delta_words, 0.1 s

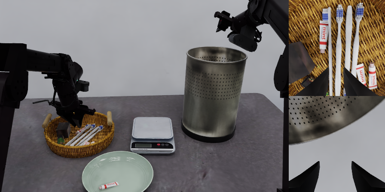R 271 180 900, -30 47 83, -90 -42 -9, 45. L -235 476 784, 8 98 20, 91 1 -41, 19. Camera 545, 0 42 91, 100 0 0

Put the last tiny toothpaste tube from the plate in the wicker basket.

R right 2 up 5 near 3 tipaway 0 open 1 L right 9 up 21 near 17 tipnear 1 cw 4 open 13
